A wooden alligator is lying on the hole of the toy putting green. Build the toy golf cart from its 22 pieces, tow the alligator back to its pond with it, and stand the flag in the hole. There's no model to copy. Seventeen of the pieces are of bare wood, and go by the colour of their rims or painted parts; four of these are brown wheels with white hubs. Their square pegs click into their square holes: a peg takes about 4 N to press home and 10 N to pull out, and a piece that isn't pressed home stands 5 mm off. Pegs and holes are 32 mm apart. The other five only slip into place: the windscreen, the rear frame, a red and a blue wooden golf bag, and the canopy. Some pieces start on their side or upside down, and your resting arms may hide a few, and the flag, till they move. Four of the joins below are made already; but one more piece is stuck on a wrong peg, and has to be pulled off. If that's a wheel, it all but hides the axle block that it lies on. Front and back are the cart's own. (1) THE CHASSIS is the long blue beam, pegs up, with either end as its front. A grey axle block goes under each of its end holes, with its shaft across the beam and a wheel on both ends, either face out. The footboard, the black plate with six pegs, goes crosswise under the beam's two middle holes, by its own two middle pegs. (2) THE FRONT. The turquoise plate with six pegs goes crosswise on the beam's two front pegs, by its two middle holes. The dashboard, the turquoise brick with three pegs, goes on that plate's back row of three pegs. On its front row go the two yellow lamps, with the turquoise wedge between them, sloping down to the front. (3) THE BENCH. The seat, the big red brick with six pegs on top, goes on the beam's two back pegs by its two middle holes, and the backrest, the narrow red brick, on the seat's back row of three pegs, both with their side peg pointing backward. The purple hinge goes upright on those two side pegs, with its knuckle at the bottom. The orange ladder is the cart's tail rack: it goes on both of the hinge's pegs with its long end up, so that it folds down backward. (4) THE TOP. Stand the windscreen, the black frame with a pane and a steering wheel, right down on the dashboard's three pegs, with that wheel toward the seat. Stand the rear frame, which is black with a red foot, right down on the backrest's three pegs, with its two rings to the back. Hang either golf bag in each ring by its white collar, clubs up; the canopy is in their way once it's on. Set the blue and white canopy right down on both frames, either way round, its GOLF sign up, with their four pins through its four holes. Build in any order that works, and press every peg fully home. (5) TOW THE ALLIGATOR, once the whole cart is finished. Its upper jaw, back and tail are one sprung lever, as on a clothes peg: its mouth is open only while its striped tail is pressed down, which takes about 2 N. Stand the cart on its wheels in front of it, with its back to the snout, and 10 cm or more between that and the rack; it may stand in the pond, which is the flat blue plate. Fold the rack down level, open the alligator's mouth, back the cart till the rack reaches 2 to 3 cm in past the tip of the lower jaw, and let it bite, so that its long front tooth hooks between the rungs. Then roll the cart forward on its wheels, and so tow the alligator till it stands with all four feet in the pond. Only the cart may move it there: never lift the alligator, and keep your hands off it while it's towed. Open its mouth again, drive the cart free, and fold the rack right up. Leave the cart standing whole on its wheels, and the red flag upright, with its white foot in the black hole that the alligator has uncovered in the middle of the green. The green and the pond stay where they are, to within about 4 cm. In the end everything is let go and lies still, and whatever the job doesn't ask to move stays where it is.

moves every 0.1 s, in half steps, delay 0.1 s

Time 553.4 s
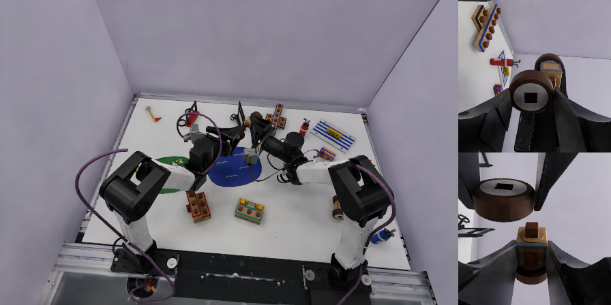C556 R520667401422499562501400499031 L510674393546507589505400506051

L512456505513502491490
L512460505513502493490
L508474501509502495490
L506490499
L502502496
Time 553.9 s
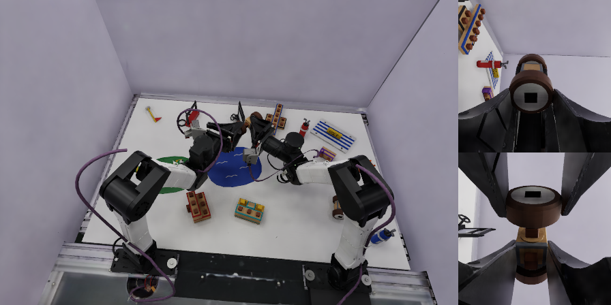C556 R520668401422499562501400500031 L511667394546500589500400499051

L502506498
L500506498
L500506500
L500506500
L500506500
L500504500
hold
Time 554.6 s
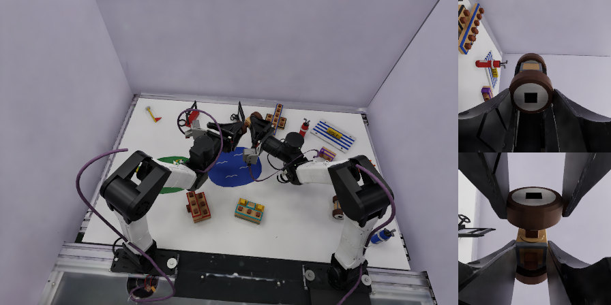C556 R520668401422499562501400500031 L512668394546500589500400500051

hold
L504504504500504502490
L507504509500506502490
L507504509500506502490
L505500507
L502496502
L500496502
L500496502
